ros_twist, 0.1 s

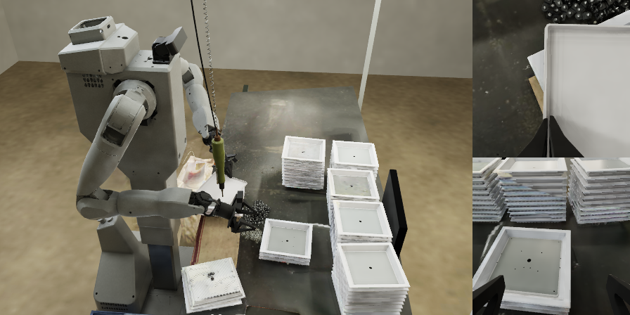R 451 -240 209, 94 1 -34, 1 -100 -1, 89. L 316 176 103, 43 -18 -88, -40 -92 -1, 2. Camera 506 -1479 1349, -8 82 -56, 100 10 0

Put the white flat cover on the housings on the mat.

right_twist: {linear: {x: 0.000, y: 0.000, z: 0.000}, angular: {x: 0.00, y: 0.00, z: 0.00}}
right_gripper: {position: 0.089}
left_twist: {linear: {x: 0.007, y: 0.002, z: -0.010}, angular: {x: 0.00, y: 0.00, z: 0.00}}
left_gripper: {position: 0.000}
